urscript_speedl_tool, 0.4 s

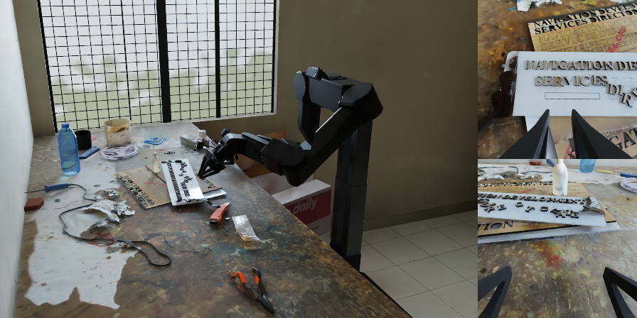R -106 734 2013, -87 37 -32, -34 -1 94, 99. L -143 693 1717, -68 72 -15, -24 -3 97, 24. Camera 777, 0 34 94, 100 0 0

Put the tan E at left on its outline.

speedl(in_tool([0.000, 0.000, 0.000, 0.00, 0.00, 0.00]), a=5) # right
rq_move(2) # right
speedl(in_tool([0.000, -0.002, 0.000, 0.00, 0.00, 0.00]), a=5) # left
rq_move(192) # left
